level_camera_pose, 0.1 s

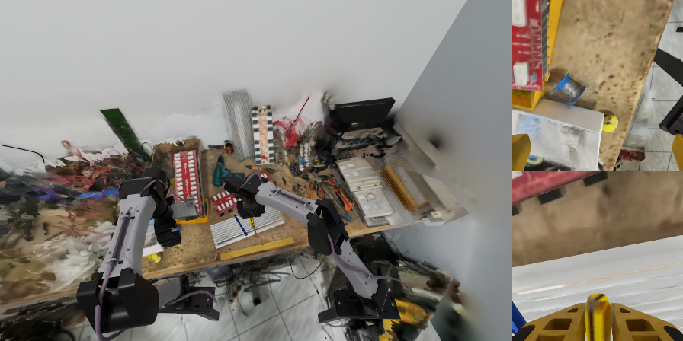R -26 798 404, -3 99 15, 98 0 19, 15. L -285 681 303, 1 100 5, 38 4 -93, 94. Camera 866, 0 78 62, 100 0 0
R494699351497599515598500519015 L429670326501600505538504407094

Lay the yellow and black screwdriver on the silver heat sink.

R493700350497599516598500519000
